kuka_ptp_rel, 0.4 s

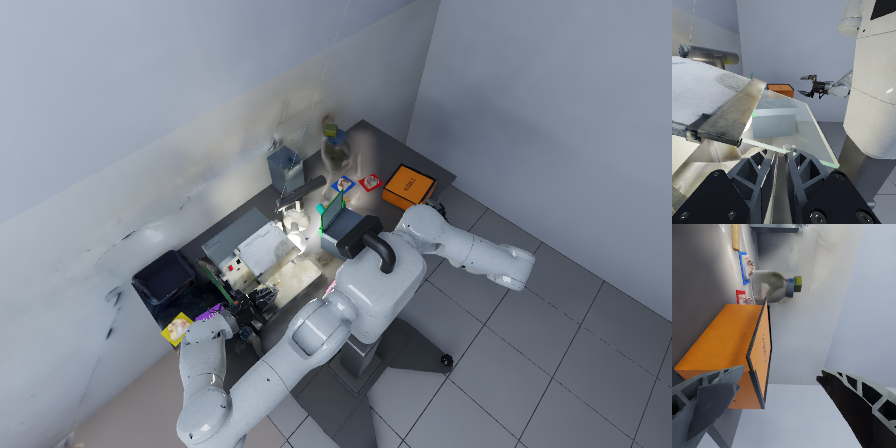R joints 8 68 -61 -102 -42 -10 -55, 109 -536 148, 93 -36 -1, 1 0 100, 78. L joints 83 11 -48 -113 -71 -30 -63, 243 173 242, -3 -97 -25, -100 2 4, 6. Camera -181 348 1260, 38 -41 -83, -72 -69 1

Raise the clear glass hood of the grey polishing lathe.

R: GRIP(78.4)
L: PTP_REL {A1 -4.23, A2 14.42, A3 0.77, A4 -6.90, A5 -14.29, A6 1.78, A7 -3.44}
L: GRIP(6.5)
